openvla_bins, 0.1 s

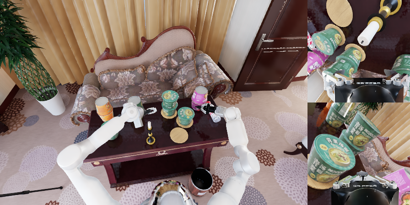R 345 33 1309, -70 -14 70, 21 -98 2, 0. L -23 73 1163, 38 5 93, -89 29 35, 102. Camera 1111, -3 -69 -72

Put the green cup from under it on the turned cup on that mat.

125 127 125 129 130 126 0 107 133 124 120 129 111 255
